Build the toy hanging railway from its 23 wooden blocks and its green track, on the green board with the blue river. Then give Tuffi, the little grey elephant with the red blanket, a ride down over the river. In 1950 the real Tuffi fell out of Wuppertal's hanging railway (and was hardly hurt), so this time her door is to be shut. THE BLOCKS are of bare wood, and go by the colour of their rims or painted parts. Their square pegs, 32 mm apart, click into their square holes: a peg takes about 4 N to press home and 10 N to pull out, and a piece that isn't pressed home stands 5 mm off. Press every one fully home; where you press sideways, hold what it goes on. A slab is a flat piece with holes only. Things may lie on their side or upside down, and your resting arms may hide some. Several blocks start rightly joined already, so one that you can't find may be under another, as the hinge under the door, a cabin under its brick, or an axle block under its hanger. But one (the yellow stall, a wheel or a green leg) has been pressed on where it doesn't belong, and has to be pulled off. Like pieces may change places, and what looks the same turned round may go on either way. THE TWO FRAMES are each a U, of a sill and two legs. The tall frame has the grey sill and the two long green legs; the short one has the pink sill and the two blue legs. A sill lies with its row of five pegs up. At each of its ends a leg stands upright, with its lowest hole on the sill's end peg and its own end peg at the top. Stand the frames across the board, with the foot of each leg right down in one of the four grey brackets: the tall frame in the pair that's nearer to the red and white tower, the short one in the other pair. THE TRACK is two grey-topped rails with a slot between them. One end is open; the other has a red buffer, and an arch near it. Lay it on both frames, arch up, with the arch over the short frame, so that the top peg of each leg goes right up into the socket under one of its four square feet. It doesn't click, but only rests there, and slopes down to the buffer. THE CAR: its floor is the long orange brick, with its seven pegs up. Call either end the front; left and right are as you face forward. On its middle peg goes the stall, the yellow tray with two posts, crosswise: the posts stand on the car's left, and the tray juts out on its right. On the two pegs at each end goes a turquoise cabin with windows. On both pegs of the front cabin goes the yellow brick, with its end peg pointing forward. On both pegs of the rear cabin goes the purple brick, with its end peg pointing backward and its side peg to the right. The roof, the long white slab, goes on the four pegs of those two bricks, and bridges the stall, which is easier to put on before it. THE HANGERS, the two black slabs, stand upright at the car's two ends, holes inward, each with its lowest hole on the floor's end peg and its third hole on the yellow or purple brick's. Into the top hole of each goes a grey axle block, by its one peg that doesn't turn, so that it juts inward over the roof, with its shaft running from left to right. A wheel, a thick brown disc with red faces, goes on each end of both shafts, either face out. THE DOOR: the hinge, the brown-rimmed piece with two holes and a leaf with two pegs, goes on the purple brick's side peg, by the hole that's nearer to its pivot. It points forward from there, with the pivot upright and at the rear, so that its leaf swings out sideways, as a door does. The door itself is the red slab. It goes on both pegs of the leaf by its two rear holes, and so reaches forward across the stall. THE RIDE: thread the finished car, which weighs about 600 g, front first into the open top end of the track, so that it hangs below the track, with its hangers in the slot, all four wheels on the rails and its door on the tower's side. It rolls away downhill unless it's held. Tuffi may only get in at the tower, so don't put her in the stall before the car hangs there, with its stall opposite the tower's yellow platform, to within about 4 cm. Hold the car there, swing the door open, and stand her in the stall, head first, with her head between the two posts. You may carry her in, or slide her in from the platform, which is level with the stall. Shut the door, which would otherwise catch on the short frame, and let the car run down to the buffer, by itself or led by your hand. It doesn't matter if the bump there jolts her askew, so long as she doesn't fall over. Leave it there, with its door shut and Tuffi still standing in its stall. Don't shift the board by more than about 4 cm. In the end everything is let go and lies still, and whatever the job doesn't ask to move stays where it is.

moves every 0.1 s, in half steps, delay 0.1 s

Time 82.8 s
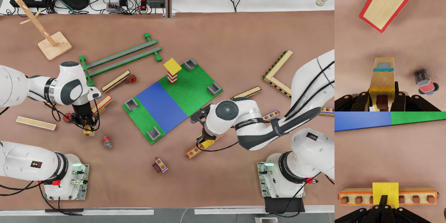C569 R543740303500600500582500557000e637599309 L397743314497586450600500495032e377590277

R510510490
R512514488
R510516490
R508516494
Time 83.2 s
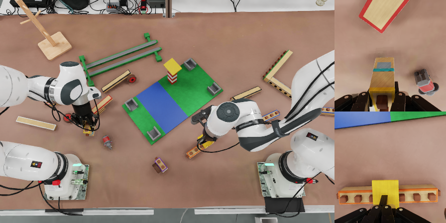C569 R544741302499600500583501556000e637599309 L397743314497586450600500495032e377590277

R504516498
R502514500
R500514500
R500514500
